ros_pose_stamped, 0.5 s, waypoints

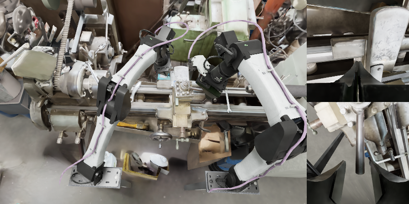R 319 -170 189, 8 32 -94, 91 -41 -6, 45. L 468 -1 100, 35 -22 -91, 4 -97 25, 0. Camera -46 38 817, 44 2 -90, 4 -100 0
right_pose: {position: {x: 0.3188, y: -0.1704, z: 0.1886}, orientation: {x: -0.832, y: -0.529, z: -0.123, w: 0.116}}
right_gripper: {position: 0.0445}
left_pose: {position: {x: 0.4676, y: -0.0012, z: 0.1000}, orientation: {x: 0.976, y: 0.043, z: 0.175, w: 0.122}}
left_gripper: {position: 0.0000}

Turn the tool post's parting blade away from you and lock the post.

right_pose: {position: {x: 0.3097, y: -0.1595, z: 0.1790}, orientation: {x: -0.829, y: -0.534, z: -0.139, w: 0.096}}
right_gripper: {position: 0.0438}
left_pose: {position: {x: 0.4684, y: -0.0079, z: 0.1005}, orientation: {x: 0.974, y: 0.049, z: 0.178, w: 0.129}}
